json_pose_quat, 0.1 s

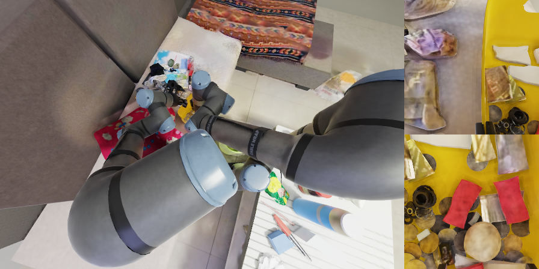R 384 20 79, 0 0 -100, -73 -68 0, 62. L 469 110 101, 43 -45 -78, -63 -77 11, 4. Camera 43 44 785, 28 -4 -96, -5 -100 3
{"right": {"position": [0.384, 0.020, 0.079], "rotation": [0.002, -0.917, 0.400, -0.001], "gripper": 0.062}, "left": {"position": [0.469, 0.110, 0.101], "rotation": [0.156, 0.896, -0.298, 0.290], "gripper": 0.004}}

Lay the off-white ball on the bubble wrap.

{"right": {"position": [0.385, 0.019, 0.063], "rotation": [0.001, -0.917, 0.399, -0.001]}, "left": {"gripper": 0.000}}
